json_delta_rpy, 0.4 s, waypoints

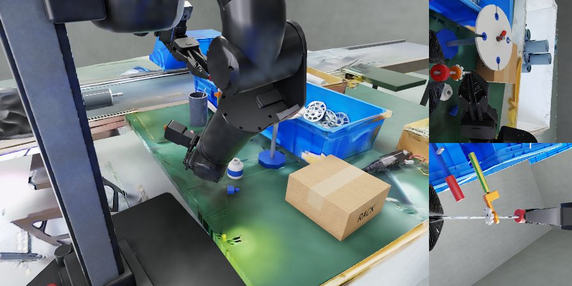R 266 -17 192, 78 57 25, 2 -42 91, 3. L 264 104 248, 6 -90 -43, -100 -7 0, 19. Camera -246 -626 523, 51 70 -50, 81 -59 0

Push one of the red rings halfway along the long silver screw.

{"right": {"position": {"x": -0.1, "y": 0.1, "z": 0.0}, "rotation": {"roll": 0.1, "pitch": 0.0, "yaw": 0.0}, "grip": 0.00}, "left": {"position": {"x": 3.2, "y": -35.9, "z": -15.8}, "rotation": {"roll": -0.1, "pitch": 0.1, "yaw": 0.1}, "grip": 0.00}}
